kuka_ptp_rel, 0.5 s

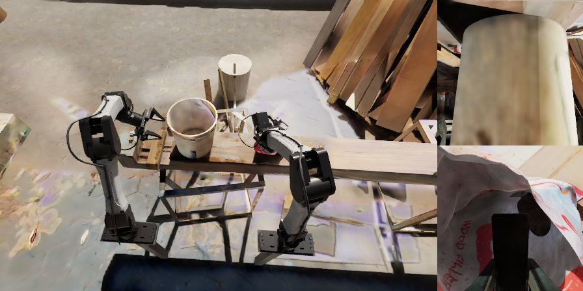R joints 18 102 67 -29 26 54, 411 -246 92, 51 -30 -81, -64 -76 -12, 23. L joints 12 132 110 -83 56 -71, 425 247 122, 3 -84 -53, 100 3 1, 98. Camera -166 -48 925, 54 3 -84, 6 -100 1

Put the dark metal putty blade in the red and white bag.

R: PTP_REL {A1 0.04, A2 -0.01, A3 -0.12, A4 0.09, A5 0.14, A6 -0.17}
R: GRIP(0.0)
L: GRIP(98.1)
